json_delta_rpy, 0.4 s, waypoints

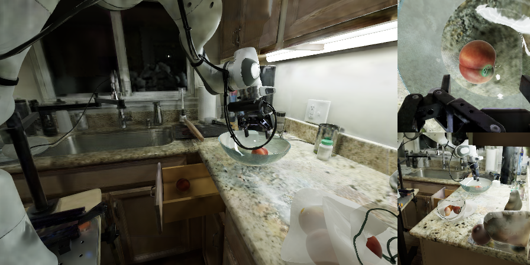R 739 84 115, 20 -12 -97, -24 96 -17, 88. Camera 208 -344 350, 47 82 -31, 87 -50 -1

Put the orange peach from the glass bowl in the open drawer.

{"arm": {"position": {"x": 23.6, "y": -7.1, "z": -70.7}, "rotation": {"roll": 0.8, "pitch": -2.4, "yaw": 0.1}}}
